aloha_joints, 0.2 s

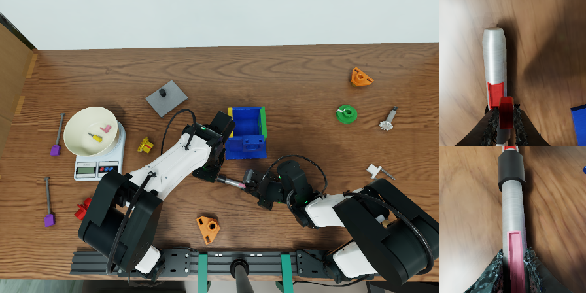R joints 32 100 16 40 -32 -27, 217 -17 13, 25 77 -59, 95 -32 -1, 16. L joints -31 102 64 -52 1 -102, 261 89 48, -2 -1 -100, 95 -32 -2, 8. Camera 68 33 799, 34 4 -94, 0 -100 -4
[-0.548, 1.788, 1.119, -0.902, 0.025, -1.774, 0.09, 0.552, 1.744, 0.271, 0.698, -0.566, -0.472, 0.17]

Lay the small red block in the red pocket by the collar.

[-0.555, 1.782, 1.105, -0.890, 0.013, -1.796, 0.00, 0.552, 1.744, 0.271, 0.698, -0.566, -0.472, 0.00]
